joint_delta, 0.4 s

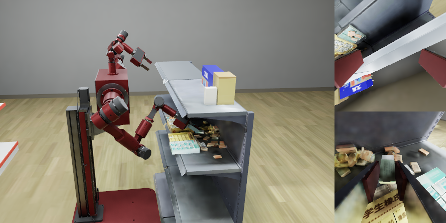R joints 126 -119 -118 -94 -54 94 35, 504 -118 82, 79 -36 -50, -42 -91 0, 23. L joints -142 7 80 -144 76 -92 -27, 259 497 371, 77 1 -64, 30 88 37, 92. Camera 82 -1767 818, 13 93 -34, 99 -14 0

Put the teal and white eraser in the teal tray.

R417550540309611531346489 L498496500504501495504500
